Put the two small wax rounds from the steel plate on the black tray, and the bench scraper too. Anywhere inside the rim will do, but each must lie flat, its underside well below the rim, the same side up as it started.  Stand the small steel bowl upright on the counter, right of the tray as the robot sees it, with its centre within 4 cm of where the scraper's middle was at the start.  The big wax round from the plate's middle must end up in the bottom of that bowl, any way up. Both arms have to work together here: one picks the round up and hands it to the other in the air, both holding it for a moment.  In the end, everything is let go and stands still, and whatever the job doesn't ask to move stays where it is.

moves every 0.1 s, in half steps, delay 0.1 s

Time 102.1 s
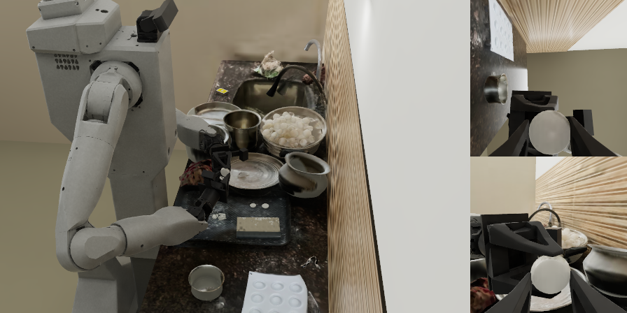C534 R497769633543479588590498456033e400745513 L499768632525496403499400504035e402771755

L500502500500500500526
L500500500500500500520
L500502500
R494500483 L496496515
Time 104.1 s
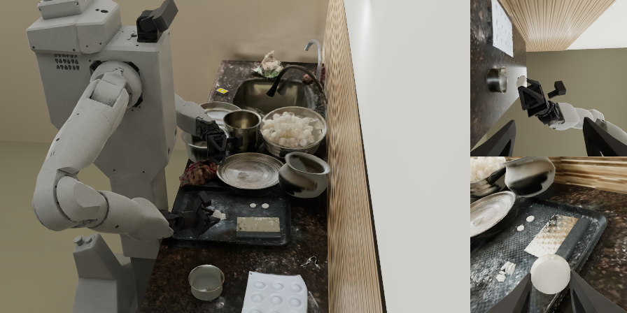C534 R490781587573539556551523417033e402687491 L494763648525496403500400504059e398758772

R489518435485522530490
R489516435485522530490
R489514435483520528490
R491512435483520528490
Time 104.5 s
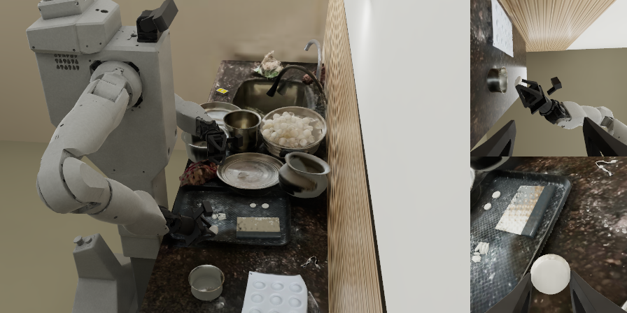C534 R487786574570560539531523408033e407675491 L494763648525496403500400504059e398758772

R493512434485520528490
R495514432485522528490
R495514432483522528490
R497516434485520528490e517474504
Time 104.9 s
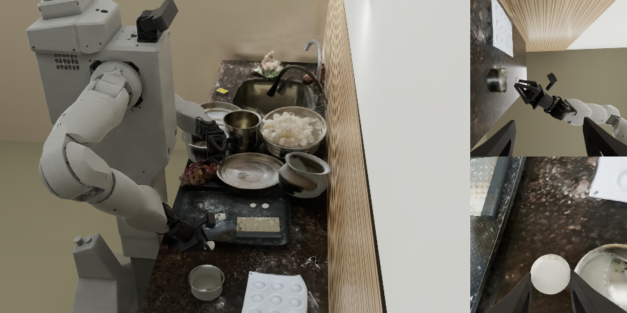C534 R484790561560577522512518402033e410666491 L494763648525496403500400504059e398758772

R496518442487520526490e514486502
R497514458490514515490
R491522473492512515490
R489526477492512519490
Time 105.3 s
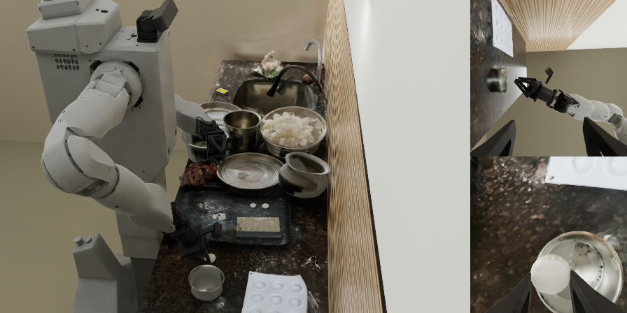C534 R485792551550586508499510401033e411664491 L494763648525496403500400504059e399758772

R494524479492512517490
R498516484495508511490 Le507496507
R495516490497508508490 Le507496507
R495514490497508508490
